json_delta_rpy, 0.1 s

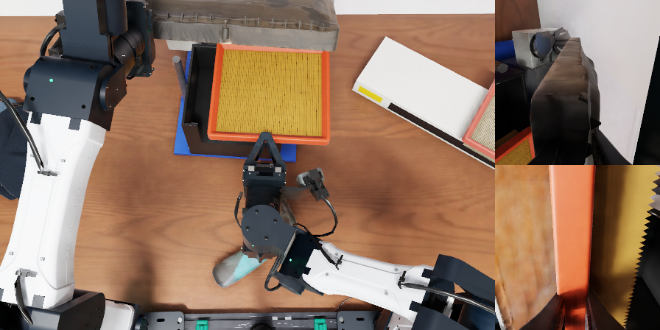R 306 -6 247, 100 -7 -1, -1 -2 -100, 14. L 444 187 381, 82 -5 -57, 57 -4 82, 20. Camera 20 31 898, 35 -1 -94, -1 -100 1

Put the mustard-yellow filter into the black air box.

{"right": {"position": {"x": 1.8, "y": 5.8, "z": -1.4}, "rotation": {"roll": 0.0, "pitch": 0.2, "yaw": 0.1}, "grip": 0.00}, "left": {"grip": 0.15}}
